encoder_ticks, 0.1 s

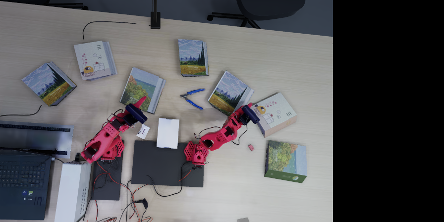R joints 48 20 35 -18 7, 199 -422 29, 52 -61 -60, -46 39 -80, 36. L joints 39 -58 55 51 9, 150 69 114, 52 -40 -75, -65 39 -66, 69. Camera -3 -5 945, 17 -4 -98, 6 -100 5
2598,2280,2441,1838,2129,36,2497,1392,2672,2629,2150,69

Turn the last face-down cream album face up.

2603,2283,2438,1836,2130,37,2497,1392,2672,2629,2150,69
